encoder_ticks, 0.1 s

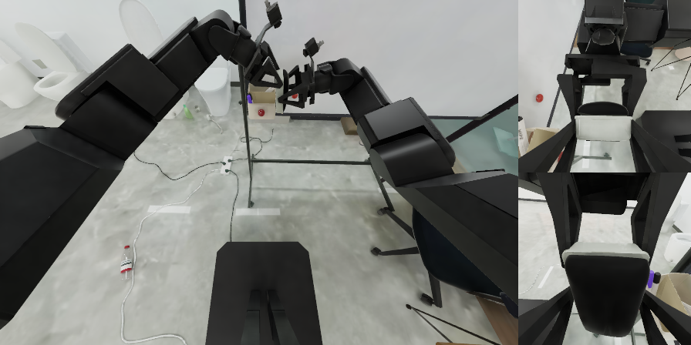R joints -56 15 28 -47 -59 80 45, 657 -44 1073, 1 96 -29, 100 0 4, 68. L joints 69 -16 -54 58 75 -56 -57, 653 -28 1116, 0 -82 -57, -100 0 0, 54. Torso joints 40. Base. Camera 218 26 1337, 50 0 -87, 0 -100 0
1416,2224,2364,1508,1382,2959,2560,68,2830,1868,1432,2707,2897,1407,1403,54,40,0,0,2048

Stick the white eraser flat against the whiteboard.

1416,2224,2364,1508,1382,2959,2560,59,2830,1868,1432,2707,2897,1407,1403,48,40,0,0,2048
